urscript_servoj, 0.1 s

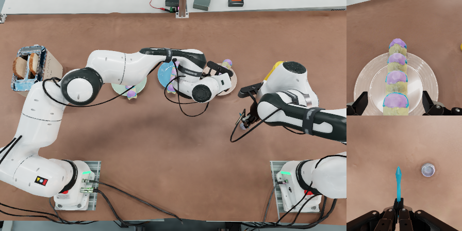R joints 21 -23 21 -162 31 130 -5, 210 -277 151, -24 14 -96, 35 -91 -22, 4. L joints -19 67 -56 -82 106 132 -85, 470 -174 94, 57 -34 -75, -51 -86 0, 87. Camera -42 33 1046, 32 2 -95, 0 -100 -2
servoj([0.3637, -0.4069, 0.3658, -2.8254, 0.5411, 2.2606, -0.0894]) # right
rq_move(242) # right
servoj([-0.3363, 1.1651, -0.9755, -1.4379, 1.8520, 2.3104, -1.4897]) # left
rq_move(3) # left

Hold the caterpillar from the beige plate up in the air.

rq_move(255) # right
servoj([-0.3406, 1.1772, -0.9644, -1.4339, 1.8666, 2.3194, -1.5033]) # left
rq_move(1) # left
